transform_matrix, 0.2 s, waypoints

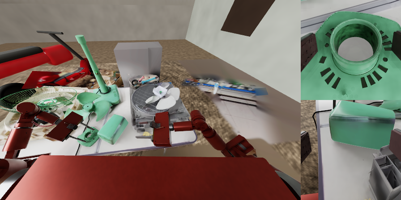R 317 61 152, 9 92 -38, 100 -10 0, 76. L 330 422 33, -16 -72 -67, -98 21 1, 76. Base. Head 0 46. Camera 111 2 609, 69 0 -72, 1 -100 0
right matrix: 0.035 0.995 0.092 0.317 0.380 -0.099 0.920 0.061 0.924 0.003 -0.382 0.152; gripper: 0.076
left matrix: -0.134 -0.978 -0.158 0.330 -0.658 0.207 -0.724 0.422 0.741 0.007 -0.671 0.033; gripper: 0.076
base: 0.000 0.000 0.000
head: 0.000 0.797

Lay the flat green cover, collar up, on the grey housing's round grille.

right matrix: 0.040 0.995 0.090 0.317 0.379 -0.099 0.920 0.061 0.924 -0.003 -0.382 0.152; gripper: 0.077
left matrix: -0.139 -0.977 -0.160 0.329 -0.660 0.212 -0.721 0.421 0.738 0.006 -0.675 0.031; gripper: 0.000
base: 0.000 0.000 -0.001
head: 0.000 0.780
